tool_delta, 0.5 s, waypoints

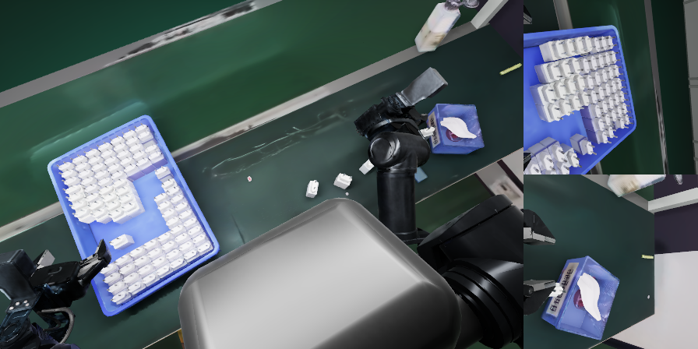R 416 689 403, 75 54 38, 45 0 -89, 37. L -386 631 51, -14 61 78, 98 -1 19, 107. Camera 841, 0 95 31, 100 0 0

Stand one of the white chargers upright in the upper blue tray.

R491514525479492515499
